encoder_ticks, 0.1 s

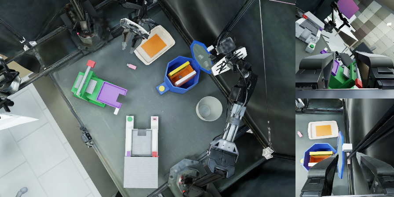R joints -53 19 -30 35 67 -57, 377 -37 326, 10 73 -67, 99 -3 11, 39. L joints 64 0 40 -74 105 88, 90 201 255, -75 -66 -1, -48 53 70, 36. Camera -63 -163 1283, 10 12 -99, 83 -56 1
1450,2264,1703,2445,2808,1395,39,2776,2048,2506,1203,3246,3051,36

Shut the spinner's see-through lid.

1450,2264,1703,2446,2807,1395,40,2776,2048,2506,1203,3246,3051,36
